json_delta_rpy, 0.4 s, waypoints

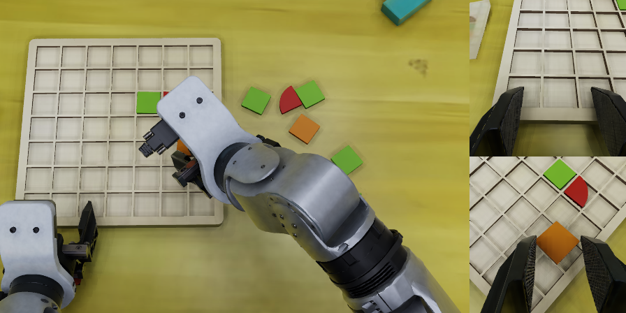R 323 29 43, 47 45 -76, 69 -72 1, 33. L 263 164 16, 84 1 -55, 2 -100 0, 53. Camera 100 -19 705, 31 0 -95, 1 -100 0

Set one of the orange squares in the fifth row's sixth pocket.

{"right": {"position": {"x": -2.5, "y": 13.2, "z": -7.2}, "rotation": {"roll": 0.2, "pitch": 0.2, "yaw": 0.7}, "grip": 0.31}, "left": {"position": {"x": -12.3, "y": -1.8, "z": -16.2}, "rotation": {"roll": 0.7, "pitch": 4.6, "yaw": -1.0}}}
